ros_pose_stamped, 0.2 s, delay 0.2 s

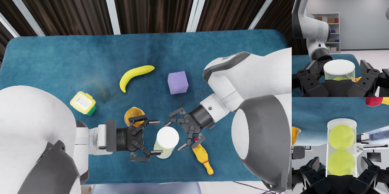R 314 -79 91, -53 78 -32, -83 -56 1, 85. L 296 -32 178, 9 -100 3, -100 -9 -2, 85. Camera 143 -4 857, 40 3 -92, 3 -100 -2
right_pose: {position: {x: 0.3137, y: -0.0791, z: 0.0906}, orientation: {x: -0.715, y: 0.383, z: 0.518, w: 0.271}}
right_gripper: {position: 0.0849}
left_pose: {position: {x: 0.2965, y: -0.0316, z: 0.1780}, orientation: {x: 0.511, y: -0.475, z: 0.533, w: 0.478}}
left_gripper: {position: 0.0849}

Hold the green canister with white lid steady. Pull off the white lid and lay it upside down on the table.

right_pose: {position: {x: 0.2921, y: -0.0557, z: 0.0771}, orientation: {x: -0.720, y: 0.389, z: 0.512, w: 0.261}}
left_pose: {position: {x: 0.2999, y: -0.0598, z: 0.1683}, orientation: {x: 0.520, y: -0.480, z: 0.520, w: 0.478}}
